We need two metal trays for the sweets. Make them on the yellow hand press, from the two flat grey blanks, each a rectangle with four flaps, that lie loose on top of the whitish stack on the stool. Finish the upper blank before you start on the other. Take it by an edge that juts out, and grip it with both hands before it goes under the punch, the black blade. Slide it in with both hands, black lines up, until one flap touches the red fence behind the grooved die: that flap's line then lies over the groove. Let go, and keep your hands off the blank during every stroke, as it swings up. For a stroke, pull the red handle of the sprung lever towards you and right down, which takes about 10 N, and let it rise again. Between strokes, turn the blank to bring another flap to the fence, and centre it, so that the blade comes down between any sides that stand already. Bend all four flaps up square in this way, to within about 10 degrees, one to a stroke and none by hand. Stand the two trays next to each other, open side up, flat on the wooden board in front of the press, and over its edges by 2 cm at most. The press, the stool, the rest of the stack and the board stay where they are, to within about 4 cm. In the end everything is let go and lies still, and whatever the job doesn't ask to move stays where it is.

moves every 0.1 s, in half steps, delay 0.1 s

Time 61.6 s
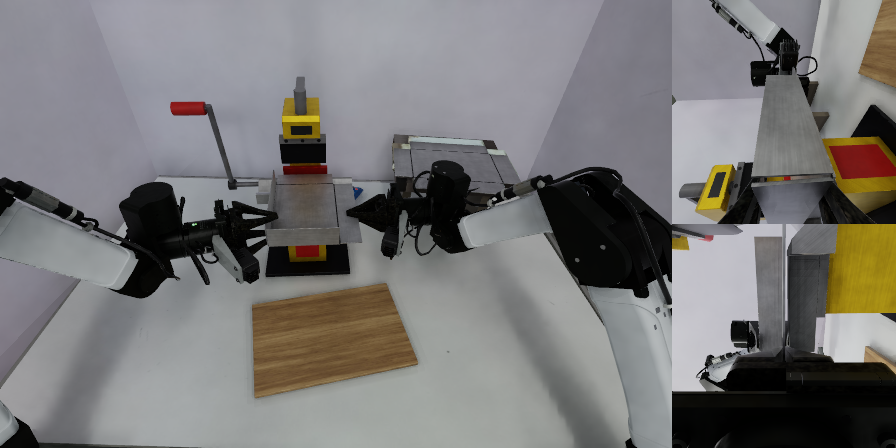C541 R507606373400497495497600499002 L475597364595506530495600496041

R495508507 L497514503493504501500
R494508504 L497514503493502501500
R494508504 L497514503493502501500
R494508504 L497514503493502501500
R494508504 L497514503493502501500
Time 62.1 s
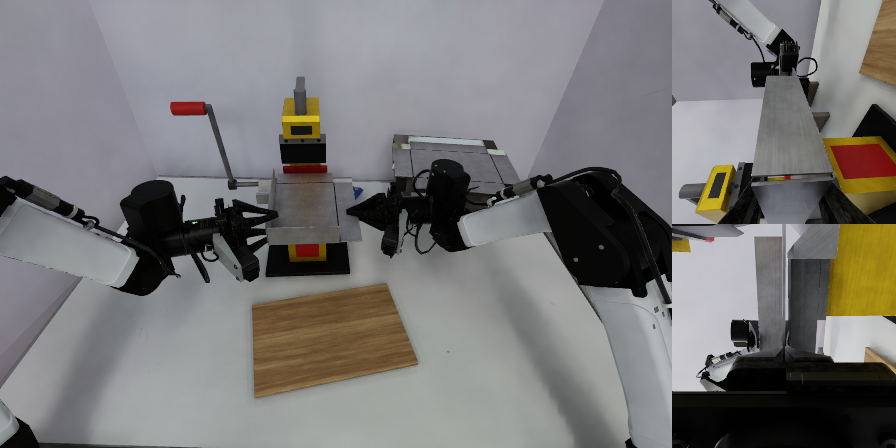C541 R507606373400497494497600499002 L475596365595506529495600496041

R496508505 L497514503493500501500
R496506505 L497512503493498501500
R498506506 L497512503493498501500
R498504506 L497512503493498501500
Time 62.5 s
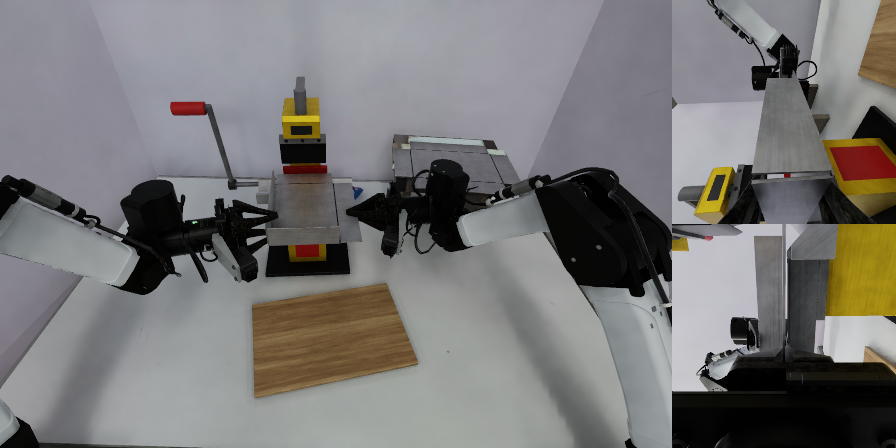C541 R507606373400497493497600499002 L475597365596506527495600496041

R500504506 L498510504493498501500
R498504506 L498510504493498501500
R500504506 L498510504493498501500
R500504506 L498508504495498502500
R500504506 L499508502
R500504506 L499506502
R500504506 L499506502
R500502506 L499506502
R500502506 L499506502
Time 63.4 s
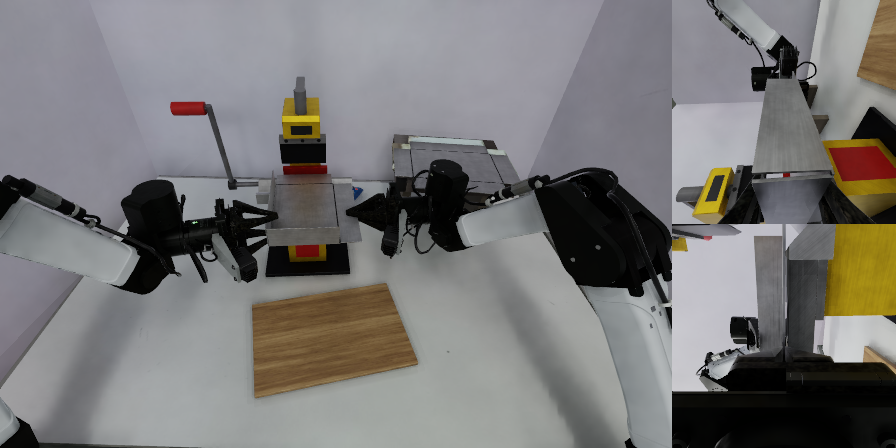C541 R507607373400497493497600499002 L475597364596506527495600496041

R500502506 L499504502
R500502506 L499504502
R500502506 L499504502
R500502506 L499504502
R500502506 L499504502
R500502506 L499504502
R500502506 L499504502
R500502506 L499504502
R500500506 L499504502
R500500506 L499504502
R500502506500504500540 L497502501498498499540
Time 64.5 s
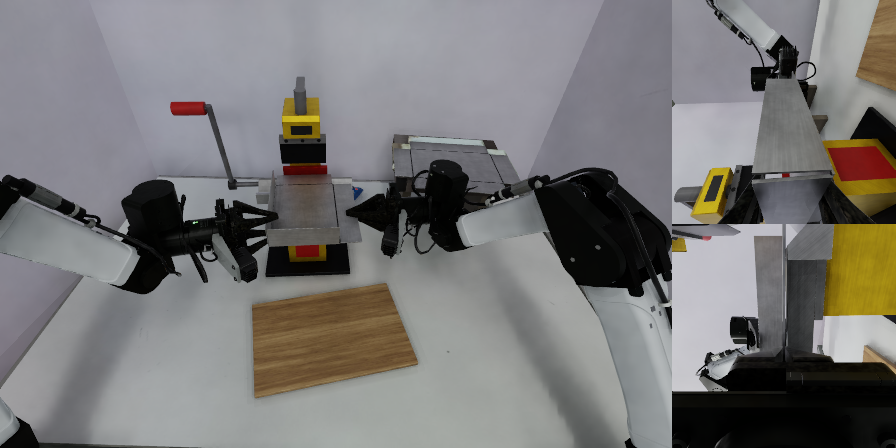C541 R507607373400497493497600499002 L475597365596507527495600495041

R500502506500504500540 L499504502498498499540
R499504502498502499540 L501490498507500499540
R503522488493496497540 L502464494520504493517
R502528484489494495540 L503460493522506494511
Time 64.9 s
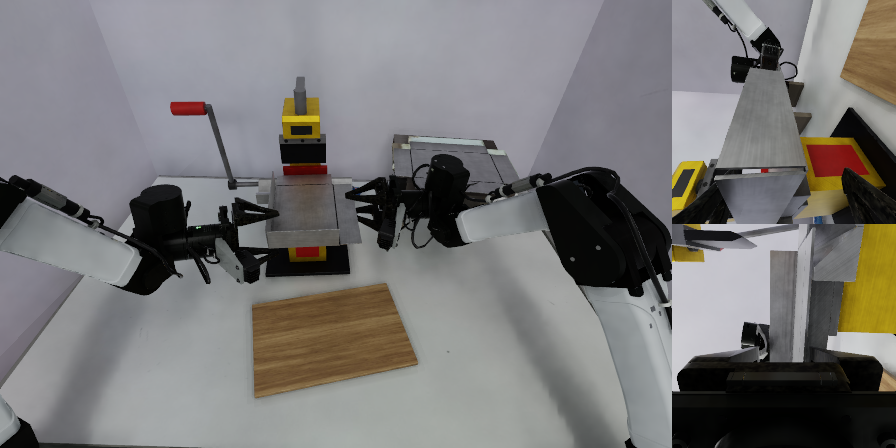C541 R506604376400495497495600503051 L474604366595513529492598483088

R504528484489494495536 L504458491525506493500
R502526484489494495516 L503458493525506493500
R504522486491494496509 L503460493523506492500
R502516490493496497500 L503464493519506495500
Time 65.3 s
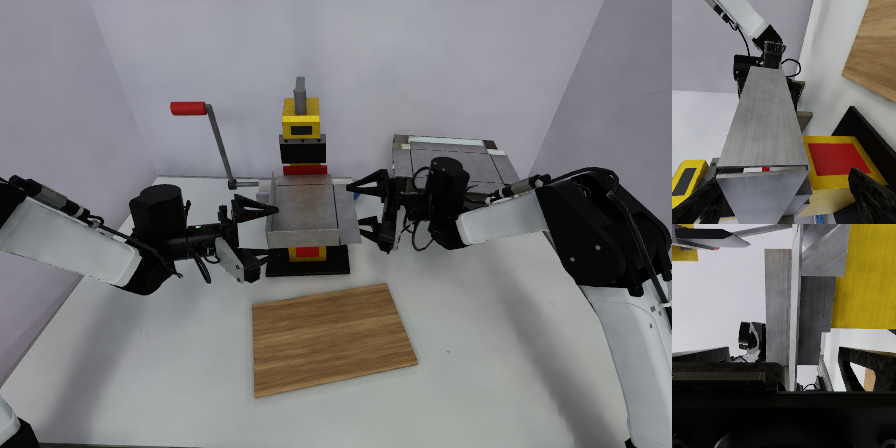C541 R506605376400496497496600502095 L474603366595513530492598484095

R500510494494496498500 L503472493515504495500
R500508496 L500480494510504498500
R499504497 L500486496507502499500
L501494498
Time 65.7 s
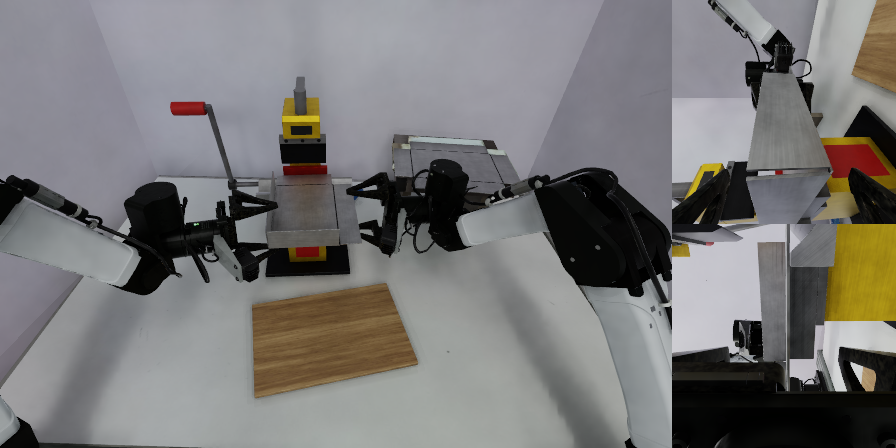C541 R506606374400497495497600500095 L475599366595508529494599491095

hold
L500506500
L499506502
L499506502
L499504502
L499504502
L499504502
L499504502
L499504502
L499504502
hold
R509492499 L487502505
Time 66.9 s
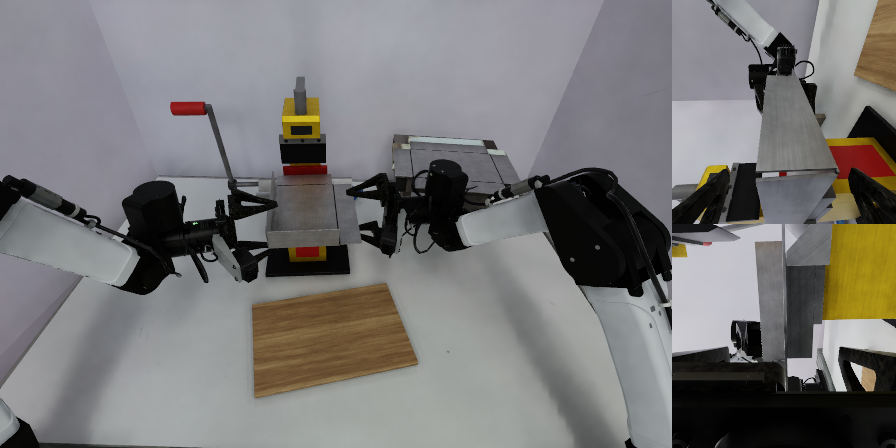C541 R506607374400497495497600498095 L475598365596507528494600494095

R519484497 L474502511
R539482490 L446500521
R558476481502502501500 L425498525
R575460466504514502500 L411482532496502500500
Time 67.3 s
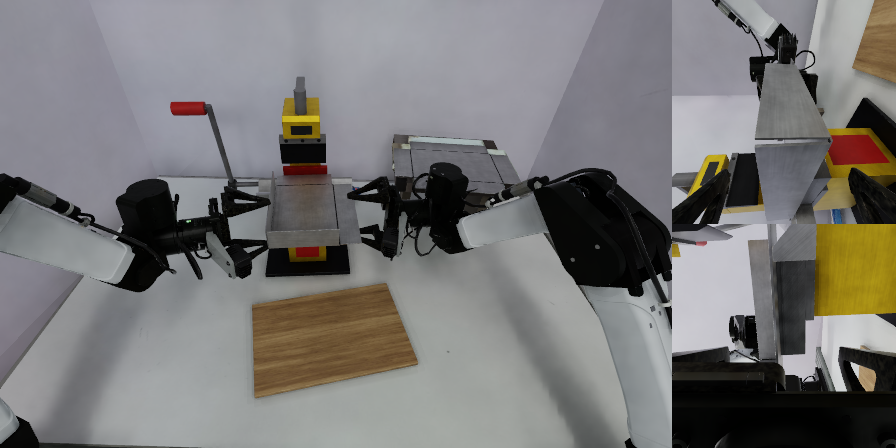C541 R508610373400499495499600495095 L469598368595508531494600492095

R579430450509524504500 L406466535496502500500
R563404426516544504500 L410428539489502500500
R543394416520560504500 L414392546489500500500
R522404416519576501500 L417372550482498501500
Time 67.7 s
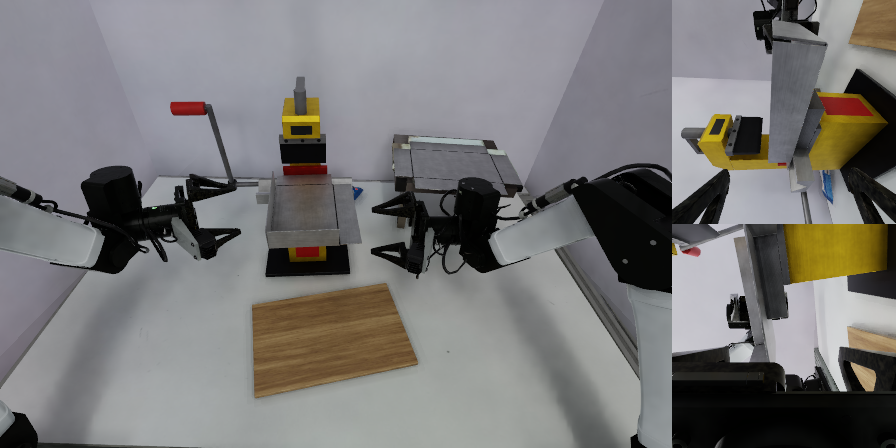C541 R520610363400503508502599487095 L453595376593510535494599488095

R500416422517584501500 L418374552473496502500
R477432436515590500500 L416392556459492500500
R472446452513596501500 L415410558446488499500
R463458474511602500500 L416432562439484496500
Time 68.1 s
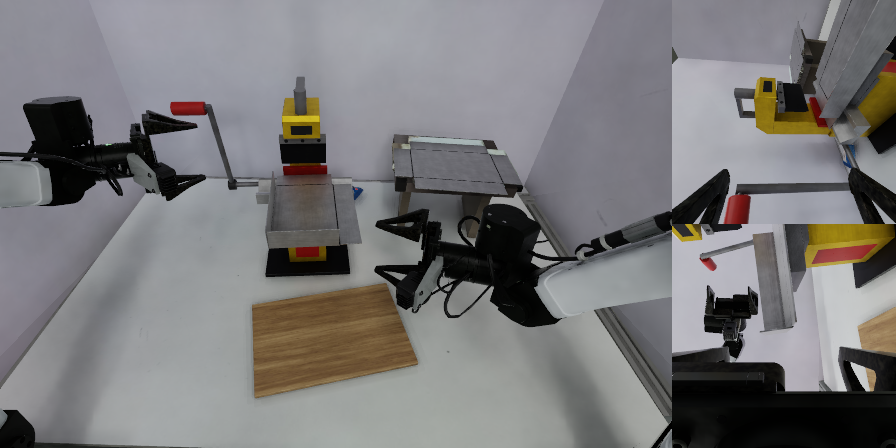C541 R517603346406506533503599489095 L440573386591511540494599486095

R462470488507608499500 L418454568433480494500
R452478506507614499500 L445500566433482490500
R442478519508618501500 L471528564437484489500
R420478536512618503500 L513548553452490491500
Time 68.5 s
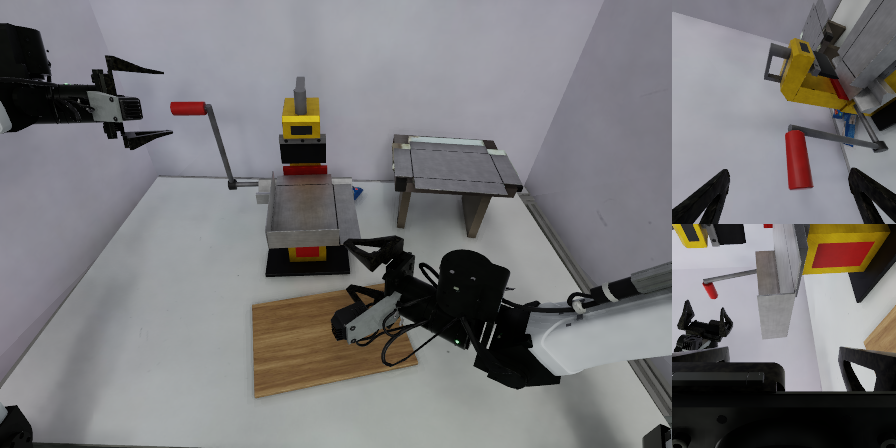C541 R501602335427509568505600492095 L425557399586519548498594466095

R411484541512618503500 L542546550466494494500
R415488549512612503500 L554536537478496495500
R426488554512606503500 L554522531486500496500
R456486549510586502500 L536510523494498498500
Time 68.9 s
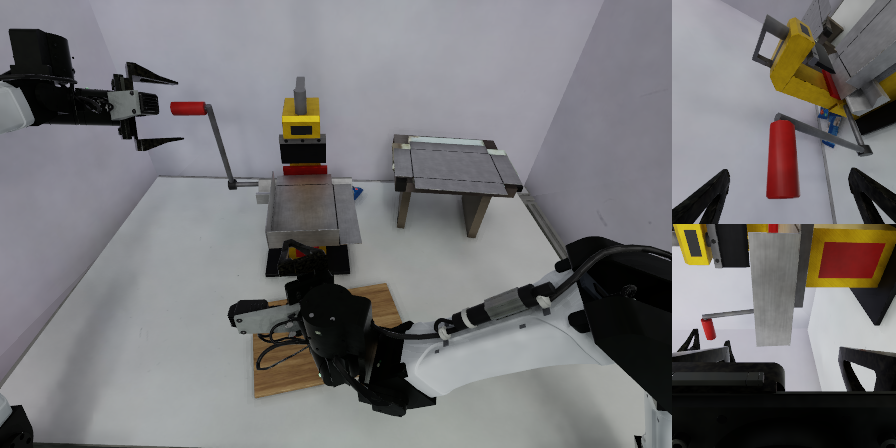C541 R477604339465505593504600496095 L428564404585525547502587451095

R473488539506568500500 L515502521
R505488519503546497500 L504500521
R514480508503530499500 L506502518
R519478501502518501500 L506502516
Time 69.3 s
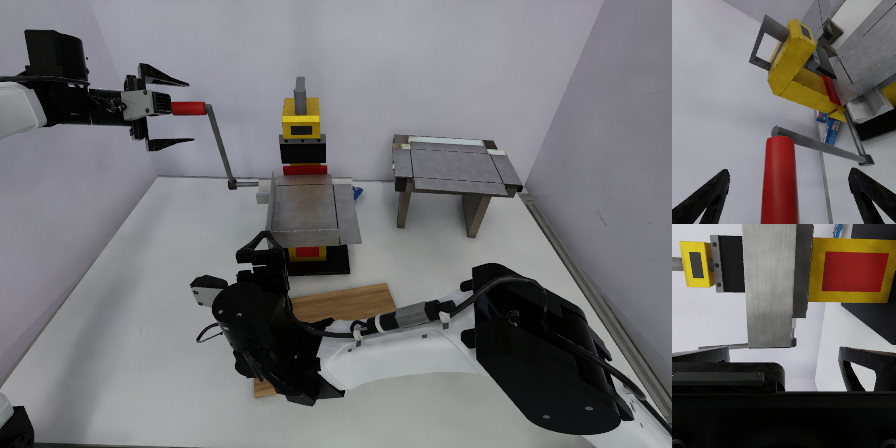C541 R469606346492502600503600498095 L431564405584525547502587450095

R513476499503512503500 L507502514
R507474499504508506500 L505502513
R503472497503506508500 L507500509
R501474498503504508500 L505498504
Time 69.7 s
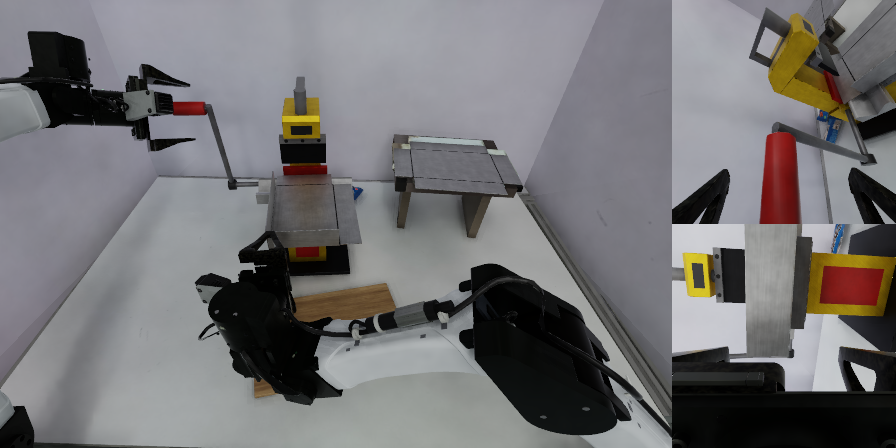C541 R471606347499502600506600498095 L431565407584525548503586450095

R499480497502502505500 L504496500
R499486497 L503496499
R499490497
R499492497
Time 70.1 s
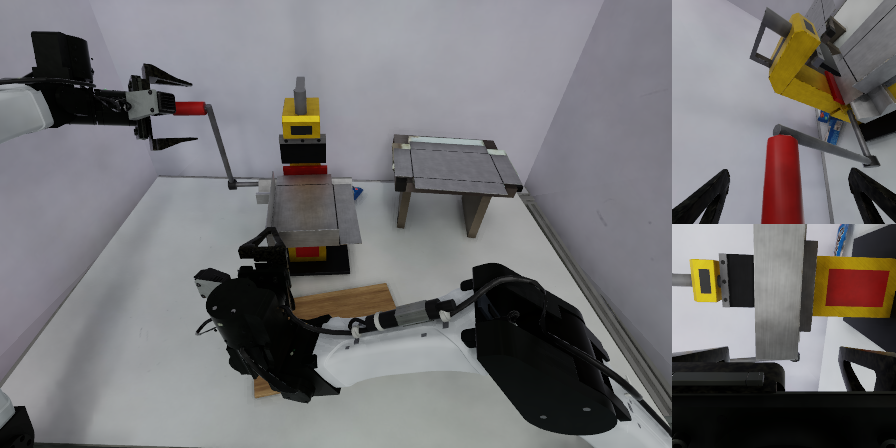C541 R471604347501501600504600499095 L432565408584525548503587450095

R499492497
R498492499
R500494500
R500494500
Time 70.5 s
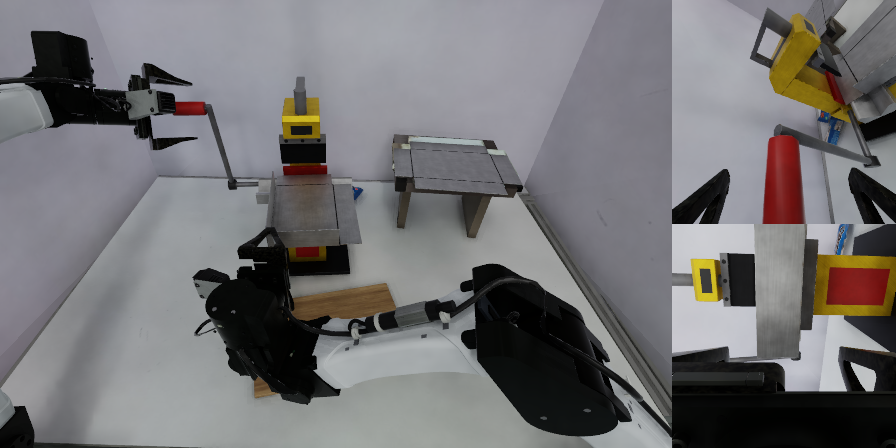C541 R471604347500501600503600499095 L432565408584525548503587450095

R500494500
R500494500
R500494500
R500494500
R500494500
R500496500
R500496500
R500496500
R500496500 L499500497498500499460
R500496500 L499500497498500499460
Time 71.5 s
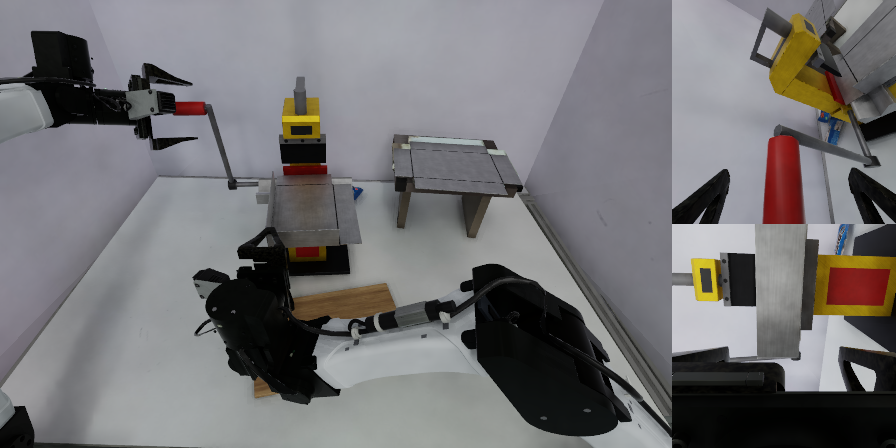C541 R471604347500501600504600499095 L432565408584525548503587450088

R500496500 L499500497498500499460
R500496500 L499500497498500499460
R500496500 L501500498500502500460
L501500498500500500466
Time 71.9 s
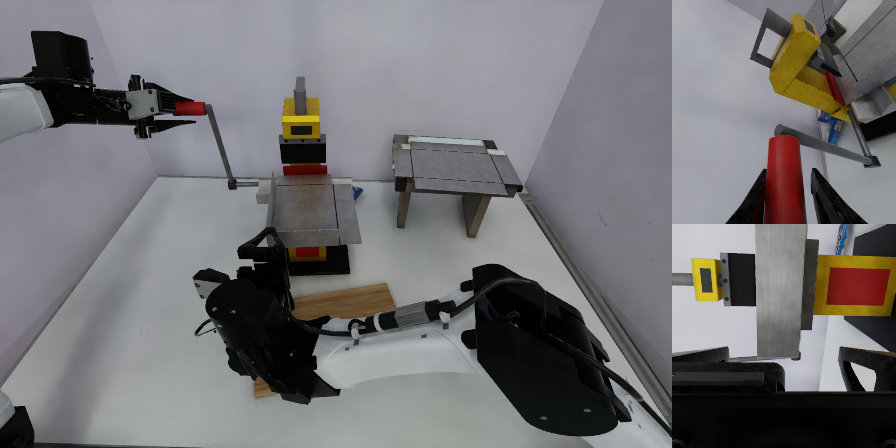C541 R471604347500501600504600499095 L432564408584524548503587450029

L499504497498500499478
L499504497498500499478
L499504497498502499478
L501508477
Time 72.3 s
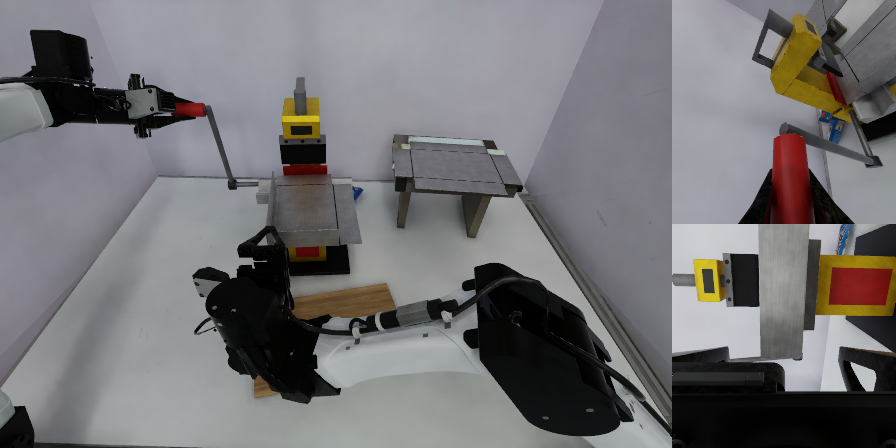C541 R471603346500501600503600499095 L432564408584524548503587451024

L502512458
L504526422
L506538396
L508548393
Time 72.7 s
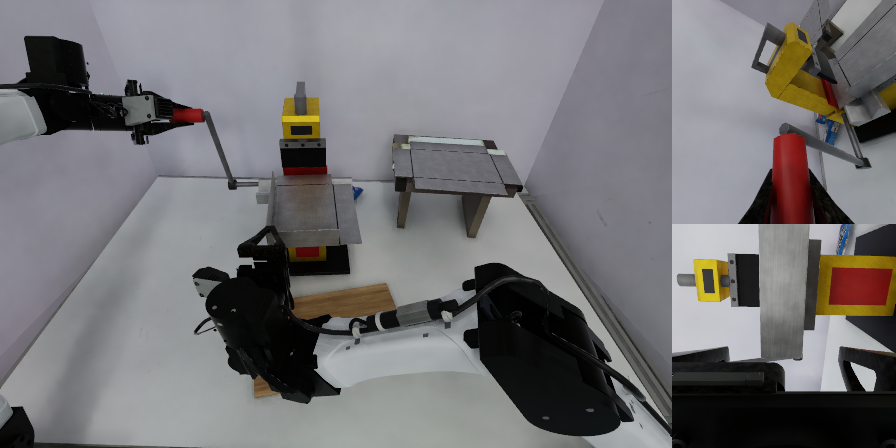C541 R471603346500501600503600499095 L432566401584524548503587450024

L506550403
L506552414
L504556417
L505566415
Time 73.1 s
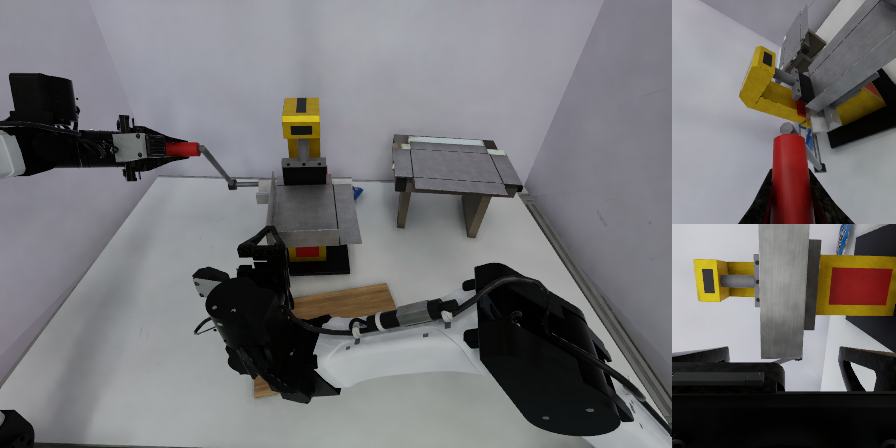C541 R471603346500501600503600499095 L433574387584526547503585448024

L507584405
L507614395492504499490
L506628396490504498490
L506640407490506498490
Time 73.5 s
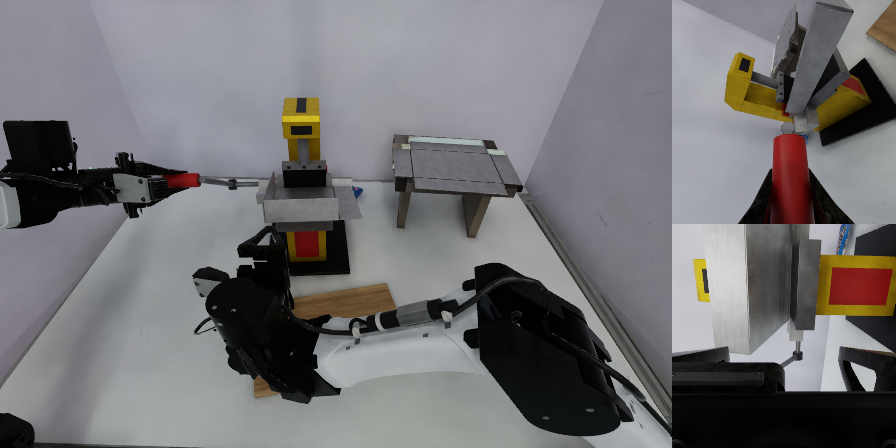C541 R471603346500501600503600499095 L434583378583523551503589455024

L506652418489508495490
L504656432487508495490
L504668443483510495490
L502668453476510495490
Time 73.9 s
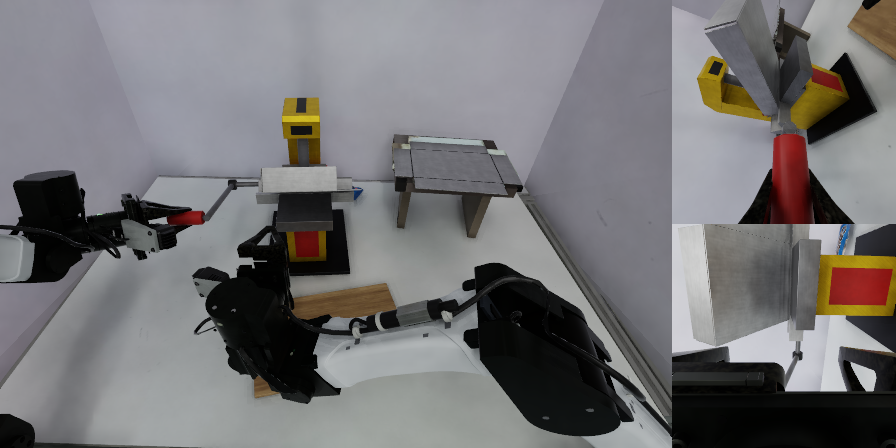C541 R471603346500501600503600499095 L434599369582520554503592461024

L502664464474508496490
L501622470477506497490
L500500500500500500490
hold
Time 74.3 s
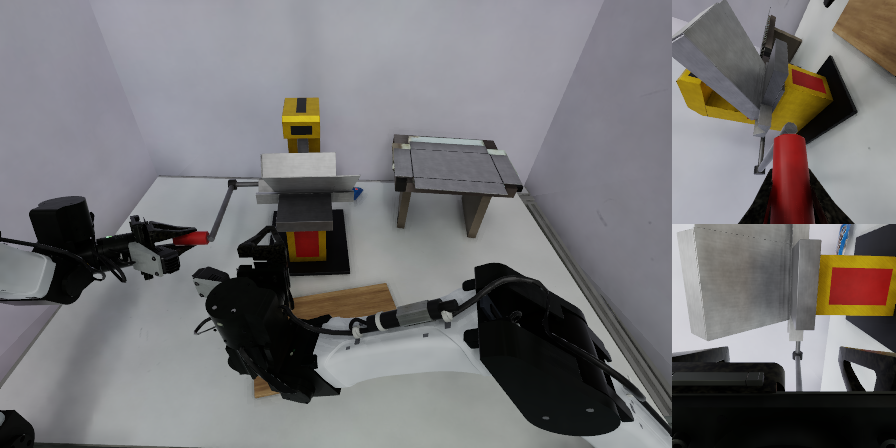C541 R471603346500501600503600499095 L435608368585517550503593464024

L500498500491496501490
L498506499491496501490
L498516499489496500490
L498516499489496500490
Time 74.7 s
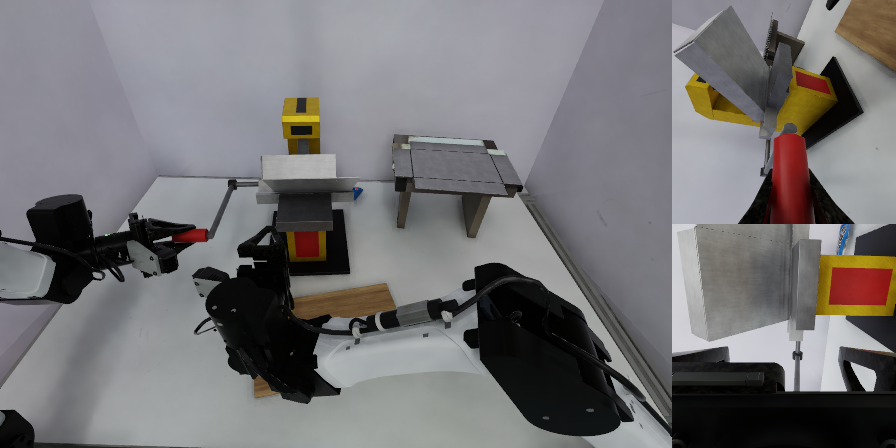C541 R471603346500501600503600499095 L435606368586516549502594466024

L495468502471494501490
L492420503452492500490
L492380525457492499490
L493368543471494501490
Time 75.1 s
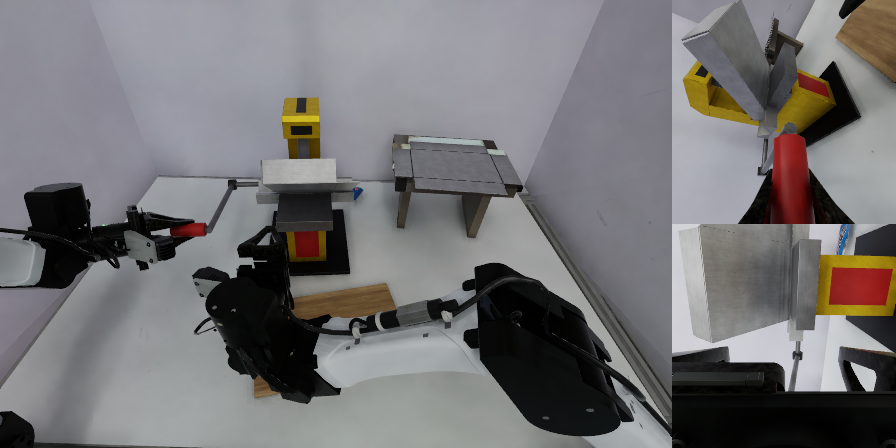C541 R471603346500501600503600499095 L434598370585520549503591458024

L490410554470498499490
L492430562471502497490
L489424584482504497490
L487430599486504496490
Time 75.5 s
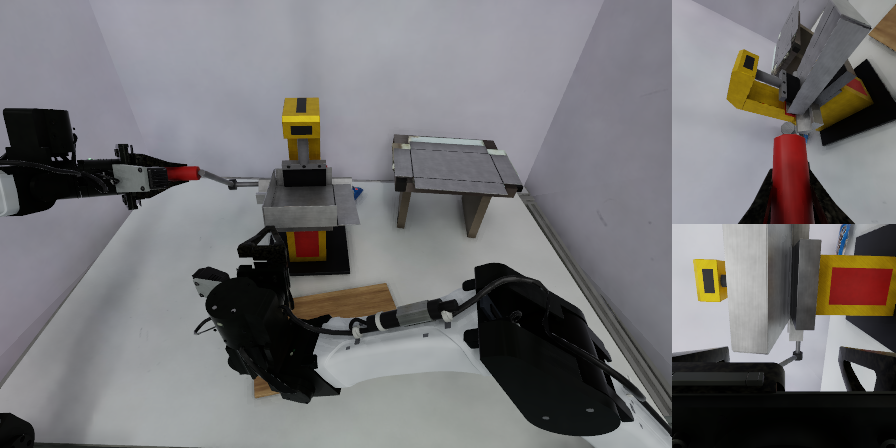C541 R471603346500501600503600499095 L433578382583525551503587452024

L487450600486504496490
L487466600488504497490
L487486588488504497490
L488498577488504497490
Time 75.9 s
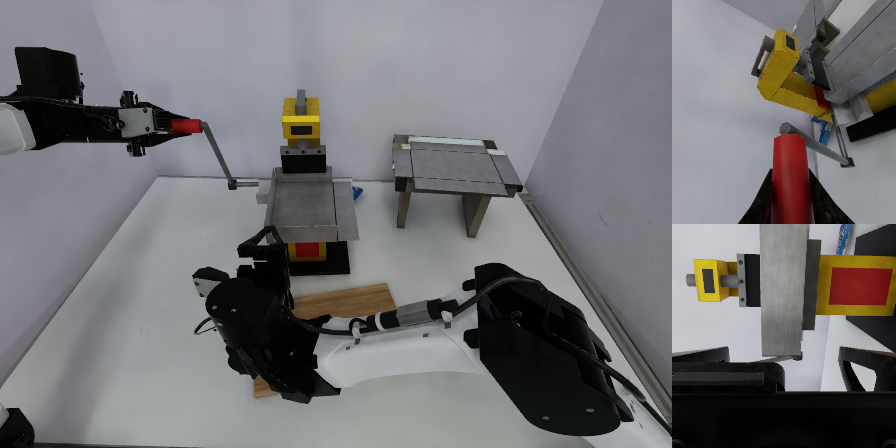C541 R471603346500501600503600499095 L432566399583525551503587451024

R494504510500502500500 L489510552488504497490
R487508521500504500500 L490518535491504496490
R484510539500508500500 L492522514491504496490
R483514556500512500500 L491524505491504496490
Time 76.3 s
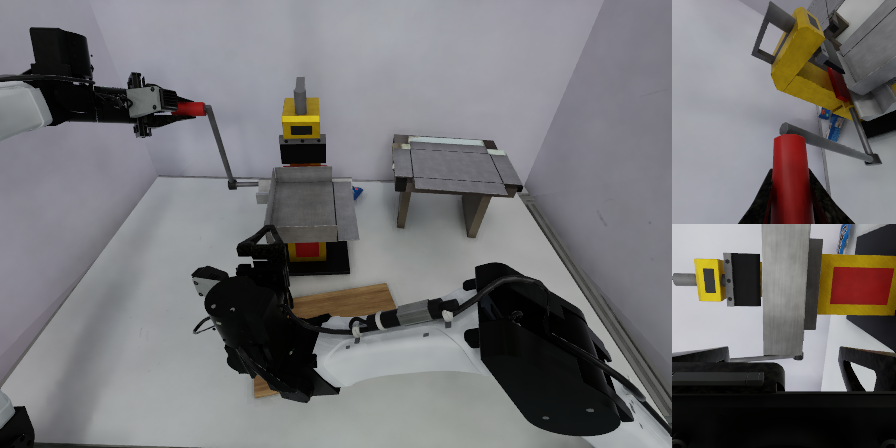C541 R471603347500501600503600499095 L432564408583526550504586450024

R497528566500514496500 L492524503491504496490
R516538572498516490500 L492524503493504497490
R523538559496514490500 L492524503493504497490
R520528545497512492500 L492524503493504497490
